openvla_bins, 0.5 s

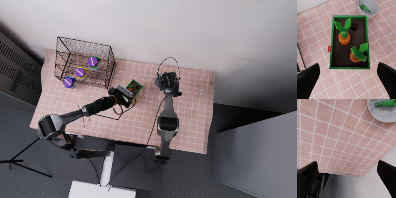R 178 -79 1137, 34 14 93, -22 -95 22, 99. L -149 -18 1085, 32 -18 93, 80 58 -17, 99. Camera 1212, 1 -29 -96

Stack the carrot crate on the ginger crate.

128 128 128 128 128 128 254 130 126 124 128 128 128 255
